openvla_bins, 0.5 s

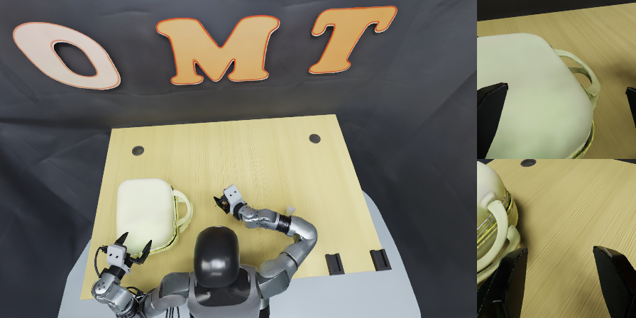R -67 136 1028, -64 -37 68, 75 -50 43, 45. L -330 263 885, 30 -65 70, 95 26 -17, 82. Camera 1156, 1 -51 -86

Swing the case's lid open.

103 143 121 137 129 100 139 128 128 128 128 128 128 255
